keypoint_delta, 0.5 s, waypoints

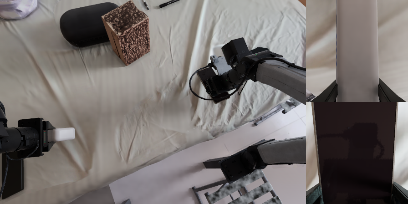R 254 642 306, -12 98 17, 92 5 38, 73. L -321 555 96, 10 97 23, -9 -22 97, 38. Camera 708, 0 94 35, 100 0 0

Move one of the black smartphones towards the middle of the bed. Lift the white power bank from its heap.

R430493455543502532472496493 L514504502547500457543481531
